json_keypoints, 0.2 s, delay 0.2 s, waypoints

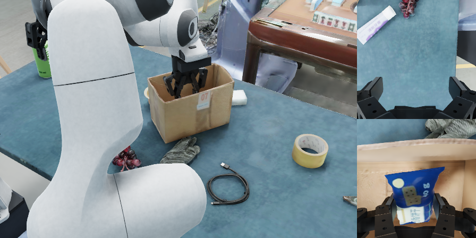R 557 -12 99, -6 -12 -99, -85 53 -1, 46. L 322 244 293, -4 0 -100, -100 1 4, 85. Camera -240 -511 796, 64 43 -64, 55 -83 0
{"right": {"points": [563.8, 2.0, 218.1, 584.8, -29.5, 99.6, 528.7, 5.3, 98.8]}, "left": {"points": [326.7, 243.2, 412.8, 269.5, 244.2, 295.0, 374.3, 243.2, 290.7]}}

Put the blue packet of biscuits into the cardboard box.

{"right": {"points": [564.3, -0.6, 192.3, 587.6, -25.7, 72.6, 530.4, 8.3, 72.9]}}
